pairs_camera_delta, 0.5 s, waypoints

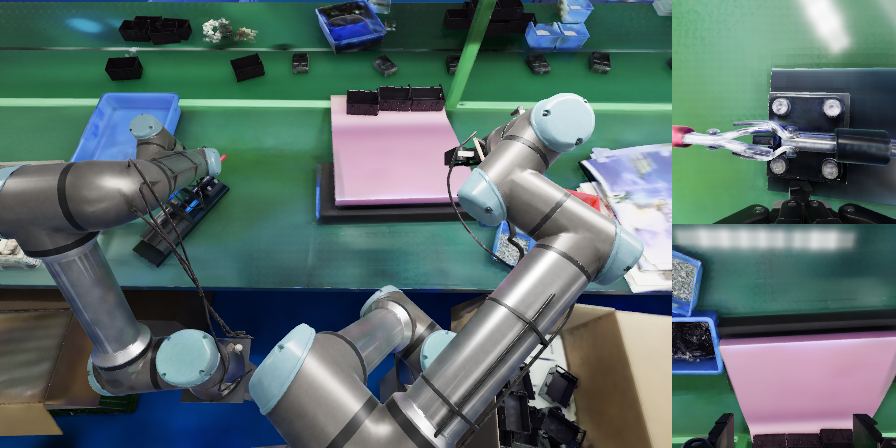R 295 -131 777, -2 1 100, -100 -2 -2, 87. L -478 -164 1242, 11 32 94, -48 85 -23, 0. Camera 1039, 0 -49 -87

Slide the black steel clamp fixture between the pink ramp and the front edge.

L: position x=+6 y=+1 z=-2 rotation rx=-0.1 ry=+0.5 rz=+0.6
